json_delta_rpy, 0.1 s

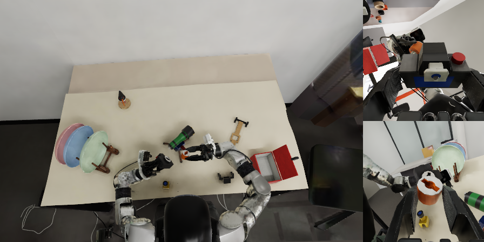R 274 -16 188, -11 99 5, 93 12 -35, 31. L 254 76 165, 20 -82 54, -19 51 84, 72. Camera 29 24 1023, 43 -3 -90, -3 -100 1

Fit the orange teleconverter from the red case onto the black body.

{"right": {"position": {"x": 2.4, "y": 8.8, "z": -0.3}, "rotation": {"roll": 5.1, "pitch": 3.5, "yaw": -1.1}, "grip": 0.00}, "left": {"position": {"x": -1.1, "y": 0.4, "z": 2.1}, "rotation": {"roll": -0.5, "pitch": -0.2, "yaw": -0.2}, "grip": 0.36}}
